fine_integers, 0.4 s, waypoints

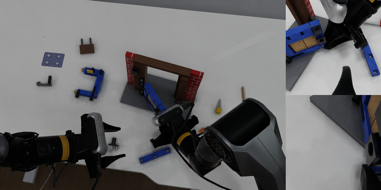R 300 -37 20, 59 48 -65, 62 -79 -2, 16. L 183 70 156, 34 -73 -59, -94 -33 -13, 58. Camera 5 -17 886, 39 5 -92, 13 -99 0
30037,-3699,2034,-24735,-8408,-11348,1565,18322,6984,15556,19677,-14987,11170,5799

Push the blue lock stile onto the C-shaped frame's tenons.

30518,-3488,2247,-24653,-8417,-11449,0,18330,6987,15552,19670,-14995,11181,5825
